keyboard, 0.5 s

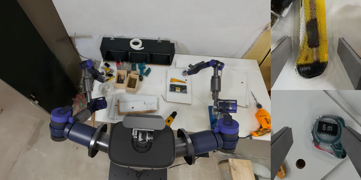R 503 1219 898, -34 86 37, 73 -1 68, 51. L -304 1279 841, 44 89 14, 50 -12 -86, 50. Camera 1314, 0 87 49, 100 0 0

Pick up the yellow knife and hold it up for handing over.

R> x1 L> d2 f13 w2 x1
